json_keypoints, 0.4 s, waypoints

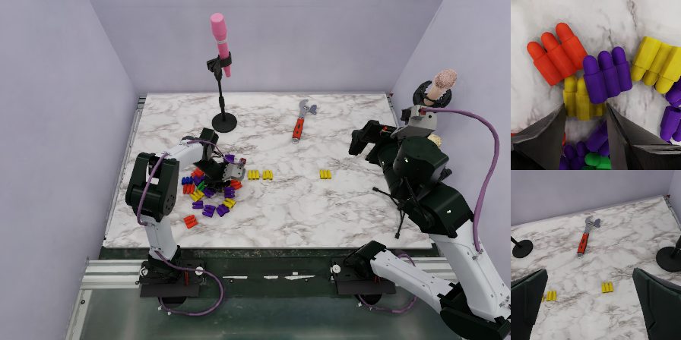R 242 -251 403, 99 -4 -15, -7 -98 -18, 87. L 306 161 19, -10 -49 -87, -98 17 2, 38. Camera -174 46 947, 51 -1 -86, -1 -100 0
{"right": {"points": [123.9, -245.6, 421.4, 246.1, -198.1, 412.8, 238.7, -303.1, 393.5]}, "left": {"points": [317.5, 219.4, 122.9, 277.1, 165.9, 19.3, 333.9, 155.9, 18.4]}}

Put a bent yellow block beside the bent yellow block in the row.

{"right": {"points": [123.8, -245.7, 421.5, 246.1, -198.3, 413.0, 238.6, -303.2, 393.7]}, "left": {"points": [318.6, 221.2, 168.4, 287.1, 166.3, 64.4, 327.8, 159.1, 64.0]}}
